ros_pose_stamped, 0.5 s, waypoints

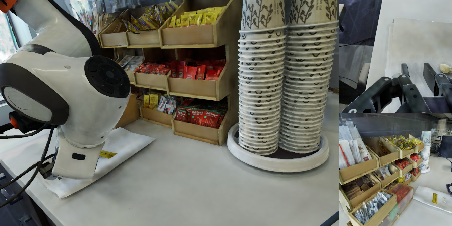R 348 3 28, -8 70 -71, 99 11 0, 29. Camera 206 -510 333, 66 65 -38, 66 -74 -12
pose: {position: {x: 0.3481, y: 0.0031, z: 0.0284}, orientation: {x: -0.615, y: -0.689, z: -0.255, w: 0.287}}
gripper: {position: 0.0291}

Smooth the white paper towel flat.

pose: {position: {x: 0.3485, y: 0.0020, z: 0.0216}, orientation: {x: -0.617, y: -0.689, z: -0.254, w: 0.284}}
gripper: {position: 0.0295}
